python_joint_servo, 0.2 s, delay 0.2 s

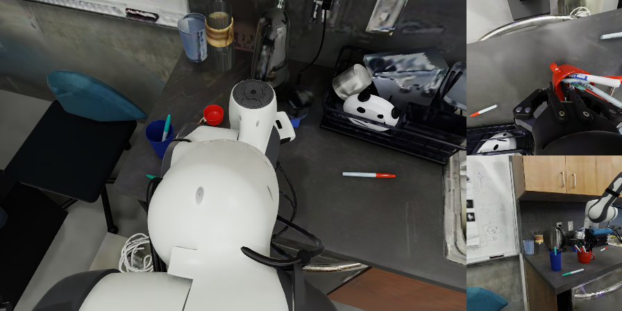R joints 2 -15 10 -157 4 149 18, 412 81 71, 12 2 -99, 19 98 5, 28. Camera 14 -17 836, 47 17 -86, 31 -95 -2
arm.servo_j([0.037, -0.268, 0.171, -2.736, 0.070, 2.592, 0.309])
arm.gripper.move(0.028)

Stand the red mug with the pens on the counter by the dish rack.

arm.servo_j([0.024, -0.262, 0.178, -2.731, 0.061, 2.591, 0.294])
